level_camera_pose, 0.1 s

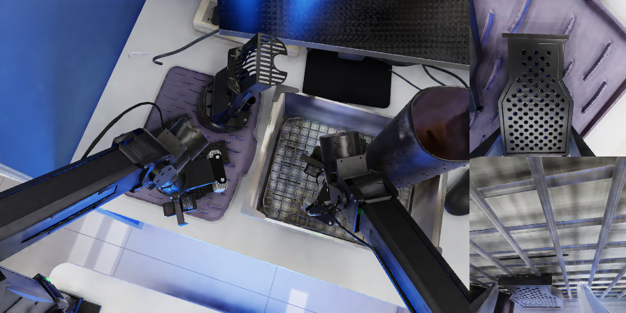R 214 737 204, 24 87 42, -89 2 45, 65. L -116 746 160, 9 100 1, 23 -1 -97, 51. Camera 771, -1 96 30, 100 1 0
R554684301524587542411502545065 L471687290509600501523499403051

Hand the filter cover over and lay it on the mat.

R553686302523587544410501545064 L471687290509600501523499403036
